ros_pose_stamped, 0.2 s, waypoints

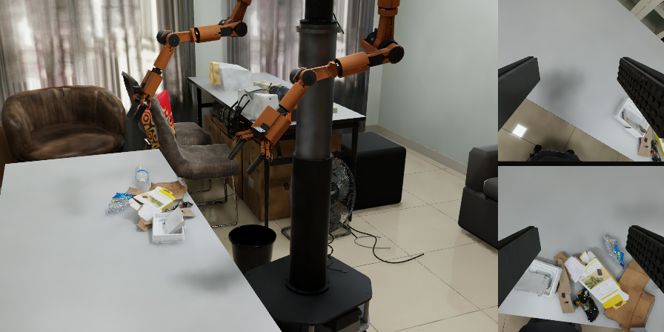R 589 -332 398, 53 -7 -84, -16 -99 -2, 72. L 520 248 376, 67 -14 -73, 21 -91 36, 67. Base. Camera 1364 1449 910, -55 -76 -34, -81 59 0
right_pose: {position: {x: 0.5895, y: -0.3322, z: 0.3976}, orientation: {x: 0.957, y: -0.080, z: 0.278, w: 0.012}}
right_gripper: {position: 0.0722}
left_pose: {position: {x: 0.5196, y: 0.2480, z: 0.3763}, orientation: {x: 0.916, y: 0.165, z: 0.338, w: 0.137}}
left_gripper: {position: 0.0672}
base: {forward: 0.0000, left: 0.0000, turn_left: 0.000}

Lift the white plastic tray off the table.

right_pose: {position: {x: 0.5882, y: -0.3269, z: 0.3893}, orientation: {x: 0.960, y: -0.086, z: 0.267, w: 0.013}}
left_pose: {position: {x: 0.5185, y: 0.2421, z: 0.3696}, orientation: {x: 0.916, y: 0.170, z: 0.334, w: 0.142}}
left_gripper: {position: 0.0664}
base: {forward: 0.0000, left: 0.0002, turn_left: -0.001}
